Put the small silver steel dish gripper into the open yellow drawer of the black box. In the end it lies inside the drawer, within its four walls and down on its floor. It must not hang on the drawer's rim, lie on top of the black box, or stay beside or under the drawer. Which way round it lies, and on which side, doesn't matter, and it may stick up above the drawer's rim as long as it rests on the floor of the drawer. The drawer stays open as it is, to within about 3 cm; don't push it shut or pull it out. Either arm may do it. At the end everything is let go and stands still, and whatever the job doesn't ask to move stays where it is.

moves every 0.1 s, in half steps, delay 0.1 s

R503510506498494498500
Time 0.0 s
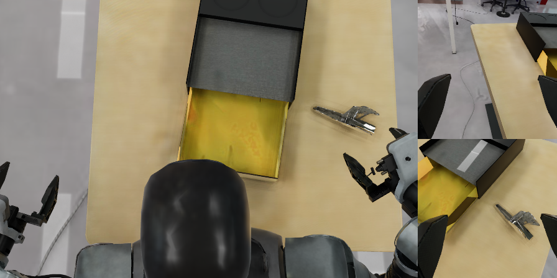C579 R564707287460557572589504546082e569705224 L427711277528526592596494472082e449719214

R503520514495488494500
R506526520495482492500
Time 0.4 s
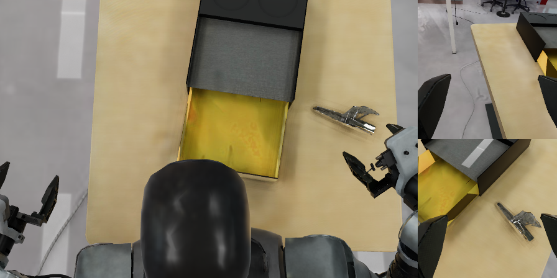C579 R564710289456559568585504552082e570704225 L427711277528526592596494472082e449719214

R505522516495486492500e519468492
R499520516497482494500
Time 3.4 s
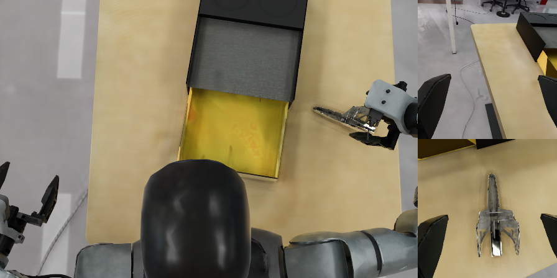C579 R570737306446580525543501590082e578691251 L427711277528526592596494472082e449719214

R503498510502494498500
R503498510
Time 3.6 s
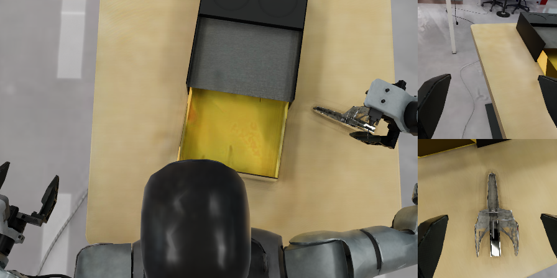C579 R570738307446581523541501591082e577691253 L427711277528526592596494472082e449719214

R503498512502496498500e498488518
R503498512502494498500e498486518
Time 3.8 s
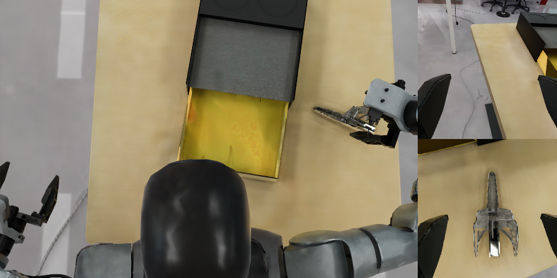C579 R570738307446582522540502592082e577691254 L427711277528526592596494472082e449719214

R501498510
R501498510502496500500
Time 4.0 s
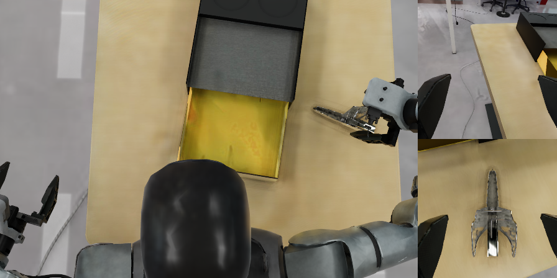C579 R570739307447582520538502592082e577690256 L427711277528526592596494472082e449719214

R501498512
R501494512
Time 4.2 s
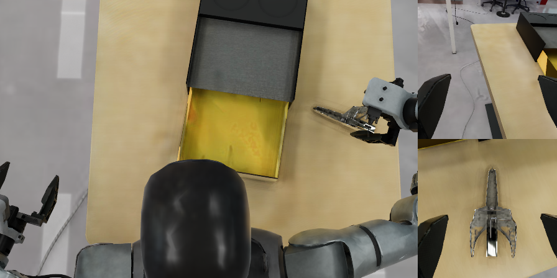C579 R570739307447582520538502593082e577690256 L427711277528526592596494472082e449719214

R503494508
R501490508
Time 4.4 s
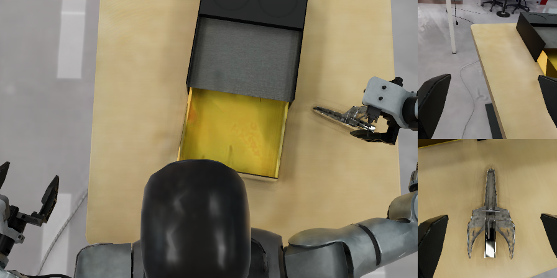C579 R570740308447582519537502593082e576691257 L427711277528526592596494472082e449719214

R499490510
R499490510
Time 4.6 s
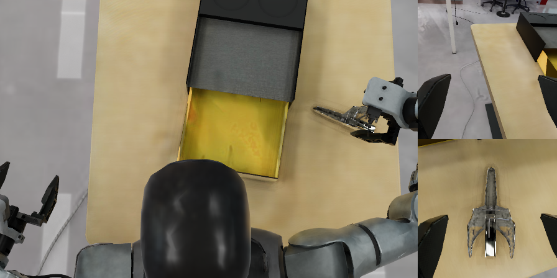C579 R571740308447582519537502593082e576691257 L427711277528526592596494472082e449719214

R499488510
R501492506
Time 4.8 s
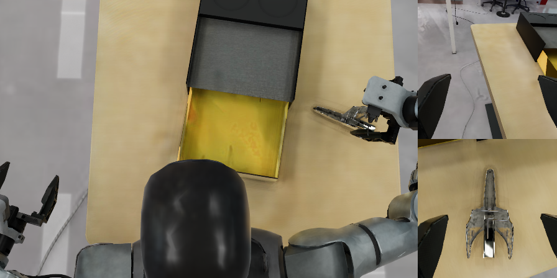C579 R570740308447582520537502593082e576691258 L427711277528526592596494472082e449719214

R500494504
R500494504
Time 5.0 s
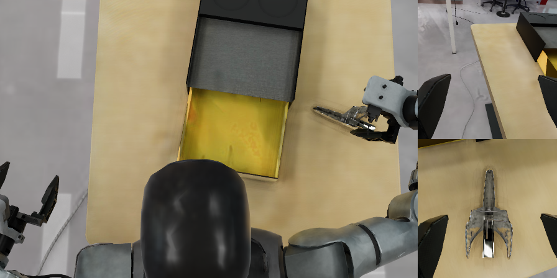C579 R570739309447582520537501593082e576691258 L427711277528526592596494472082e449719214

R500494504
R500496502
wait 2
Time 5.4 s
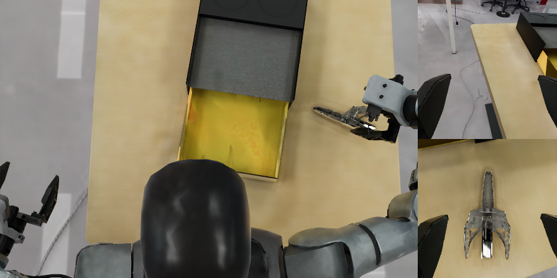C579 R570739309446582520537501593082e576691258 L427711277528526592596494472082e449719214

hold
hold
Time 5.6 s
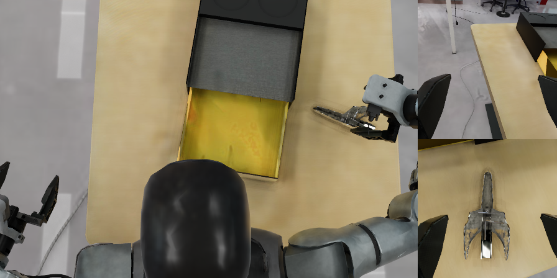C579 R570739309446582520536501593082e576690258 L427711277528526592596494472082e449719214

R500508498
R498516498
R496520498
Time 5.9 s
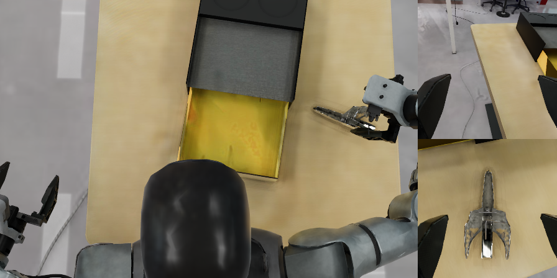C579 R570739309446582520537501593082e576691258 L427711277528526592596494472082e449719214

R496524496498500498500
R495524494
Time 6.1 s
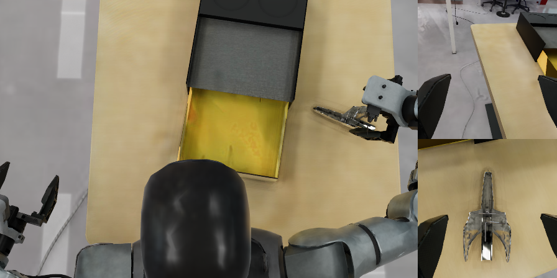C579 R570740309446582521537501593082e576691258 L427711277528526592596494472082e449719214

R495524494498502498500
R495522494
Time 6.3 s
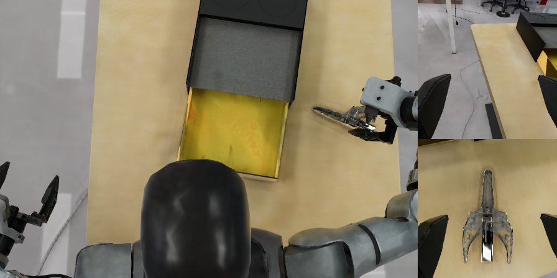C579 R570741309447582521537500593082e576692258 L427711277528526592596494472082e449719214

R495516494
R496516496
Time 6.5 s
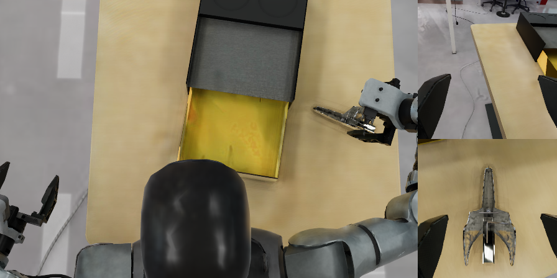C579 R570743309447582522538500592082e575692257 L427711277528526592596494472082e449719214

R496516496
R498518496e499498508
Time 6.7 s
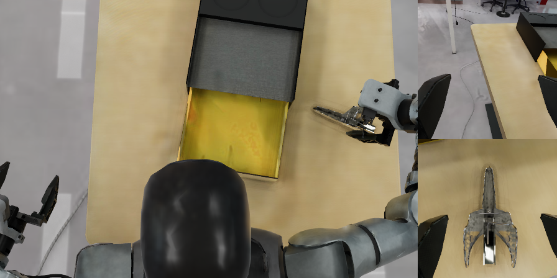C579 R570744309447582522539501592082e575693257 L427711277528526592596494472082e449719214

R498516496e499496508
R498514496
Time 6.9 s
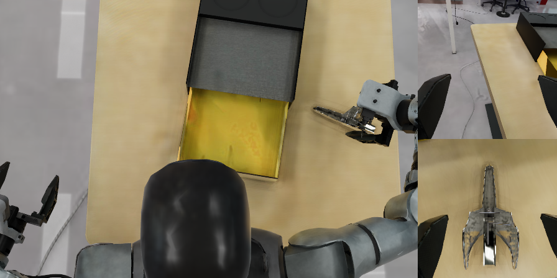C579 R570745309447582521538501592082e575693258 L427711277528526592596494472082e449719214

R498514496
R498512500
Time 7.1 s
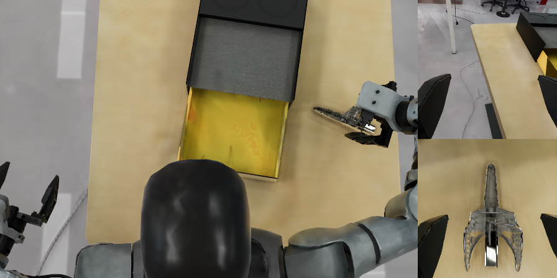C579 R569745308447582521538501592082e575692258 L427711277528526592596494472082e449719214

R496514498
R496514498
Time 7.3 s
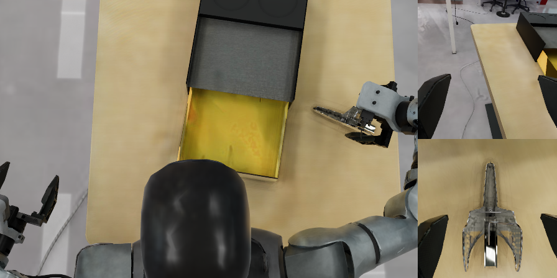C579 R570746308447582521538501592082e575692258 L427711277528526592596494472082e449719214

R498516496
R498516498
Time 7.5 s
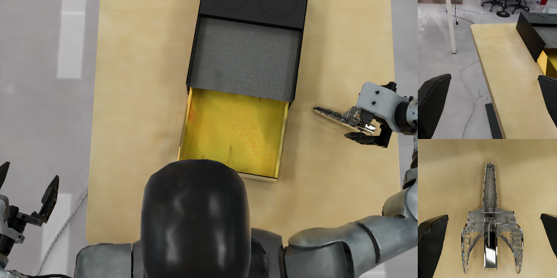C579 R570747308447582522539501592082e575693259 L427711277528526592596494472082e449719214

R498516498
R498514496
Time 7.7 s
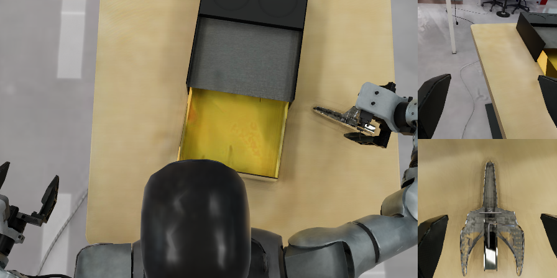C579 R569747309447582522539500592082e574693259 L427711277528526592596494472082e449719214

R497510494498498500460
R496508496498498500460
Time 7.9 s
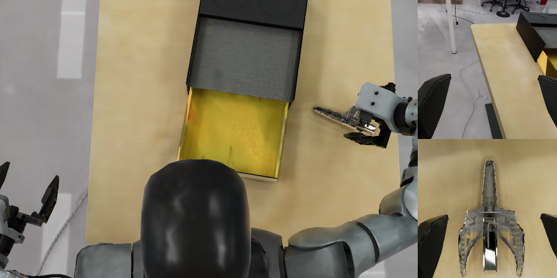C579 R570748309447582522539500592075e574694260 L427711277528526592596494472082e449719214

R496508496498498500460
R496506496498498500460
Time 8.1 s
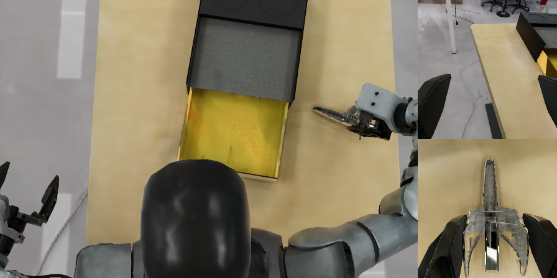C579 R570748308447582522539500592049e574694260 L427711277528526592596494472082e449719214

R496506496498498498460
R496506496498498498460
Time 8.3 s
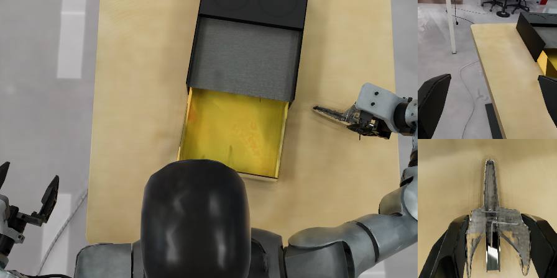C579 R570748309447582522539500592045e574694260 L427711277528526592596494472082e449719214

R498506496498498500460
R502506496
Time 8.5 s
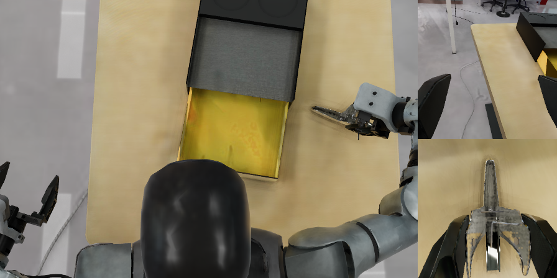C579 R569748309447582522538500593045e574694260 L427711277528526592596494472082e449719214

R502506496
R502504496
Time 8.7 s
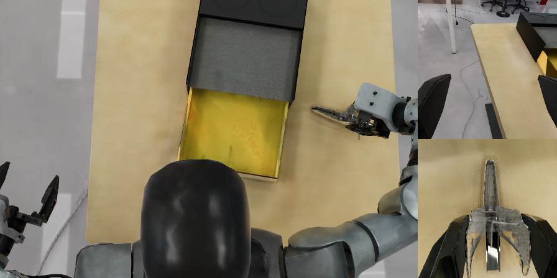C579 R569748309446582521537500593045e574694260 L427711277528526592596494472082e449719214

R500504496
R500504498
R502504498
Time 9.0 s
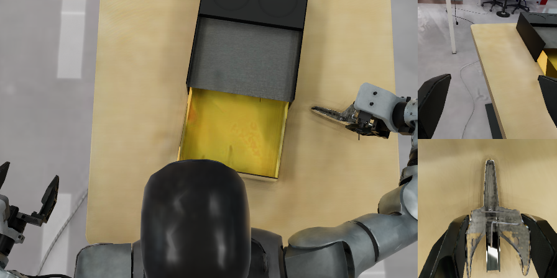C579 R569748309446582521537500593045e574694260 L427711277528526592596494472082e449719214

R502504496
R500504498
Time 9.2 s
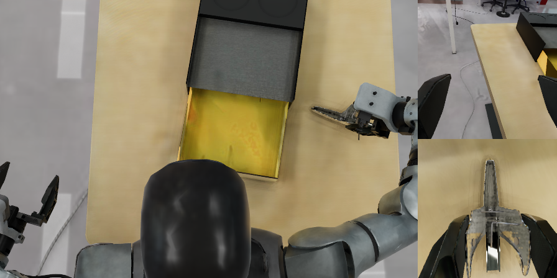C579 R569748309446582521537500593045e574694260 L427711277528526592596494472082e449719214

R500504498
R500504496
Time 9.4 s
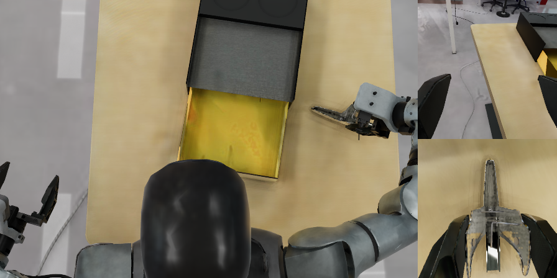C579 R569748309446582521537500593045e573694260 L427711277528526592596494472082e449719214

R500504496
R500504498
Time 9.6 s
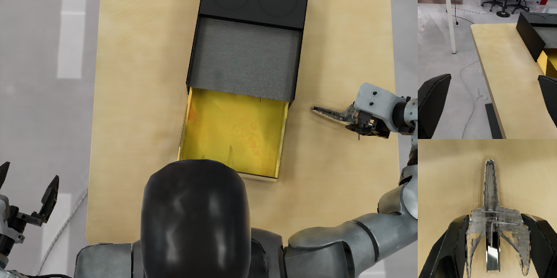C579 R569748309446582521537500593045e573694260 L427711277528526592596494472082e449719214

R502504498
R500504498
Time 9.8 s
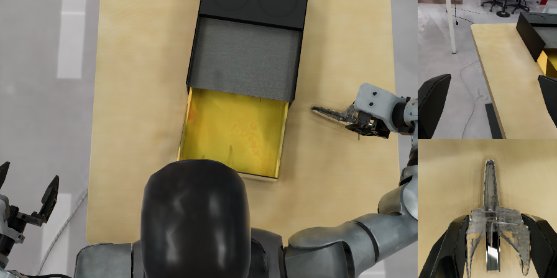C579 R569748309446582521537500593045e574694260 L427711277528526592596494472082e449719214

R500504498
R500492498
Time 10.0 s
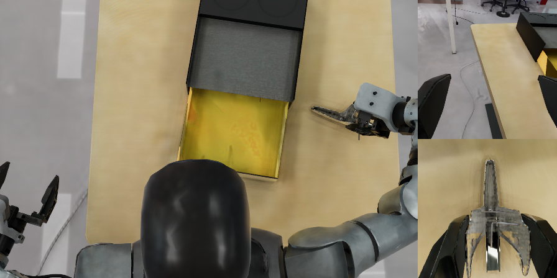C579 R569748309446582521537500593045e573694260 L427711277528526592596494472082e449719214

R500480498
R500468498
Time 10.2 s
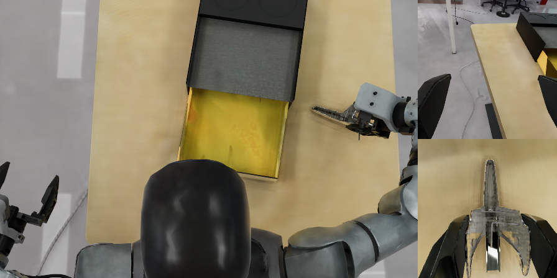C579 R569748308447582521538501593045e574694260 L427711277528526592596494472082e449719214

R498458502
R495450512506500503490
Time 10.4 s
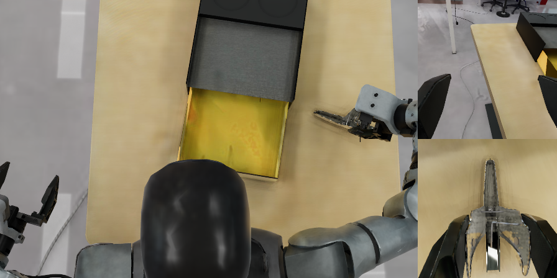C579 R570748307448583519538503592045e575693258 L427711277528526592596494472082e449719214

R495452516506500501490
R495452514506500501490
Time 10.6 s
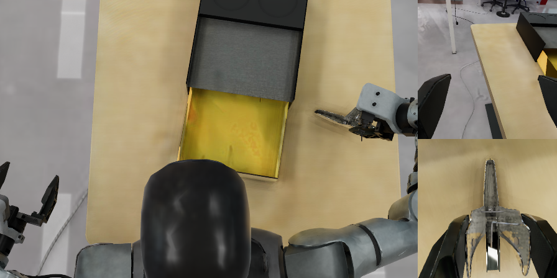C579 R570745307448583519538503592045e576691257 L427711277528526592596494472082e449719214

R497452512506500503490
R497448512508500503490
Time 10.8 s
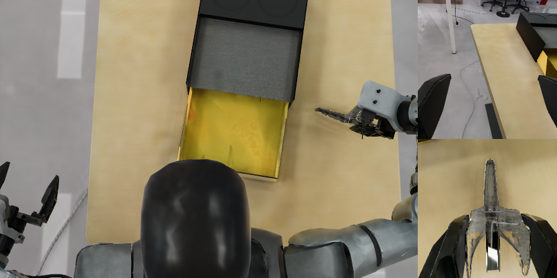C579 R570742307448584518538504592045e577689256 L427711277528526592596494472082e449719214

R495446514508500503490
R495444512508498501490
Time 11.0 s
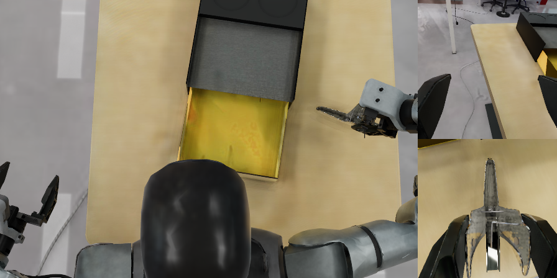C579 R570740307448584519539503592045e578688256 L427711277528526592596494472082e449719214

R495446514508498503490
R497454512506500503490
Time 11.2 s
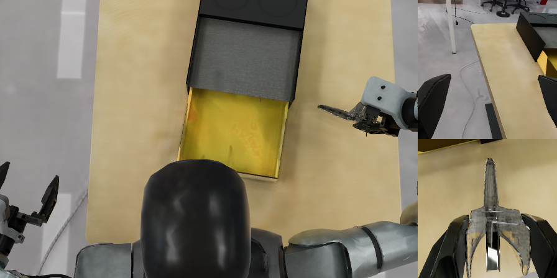C579 R569736307448584519538503592045e578686255 L427711277528526592596494472082e449719214

R493454513506500503490e504468500
R489450511508500501490e506462497
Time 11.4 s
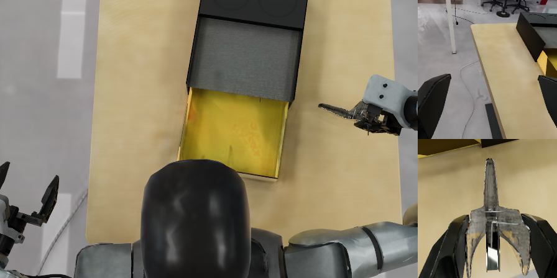C579 R569735307448583518538504592045e579685255 L427711277528526592596494472082e449719214

R487450509506498501490
R483454508506498503490
